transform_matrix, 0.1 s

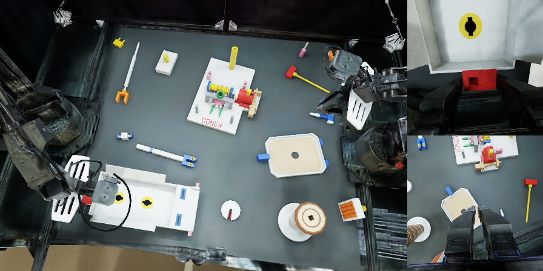R 33 -234 211, 18 51 -84, 94 -34 0, 3. L -201 332 59, 0 -3 -100, -100 6 -1, 45. Camera -305 21 802, 38 2 -93, 9 -100 1
right matrix: 0.286 0.941 0.178 0.033 0.794 -0.337 0.506 -0.234 0.537 -0.003 -0.844 0.211; gripper: 0.003
left matrix: -0.061 -0.998 0.004 -0.201 -0.998 0.061 -0.034 0.332 0.033 -0.006 -0.999 0.059; gripper: 0.045

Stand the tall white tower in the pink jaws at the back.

right matrix: 0.287 0.941 0.178 0.033 0.794 -0.338 0.505 -0.234 0.536 -0.004 -0.844 0.211
left matrix: -0.182 -0.983 -0.003 -0.205 -0.969 0.180 -0.167 0.284 0.165 -0.027 -0.986 0.095; gripper: 0.000
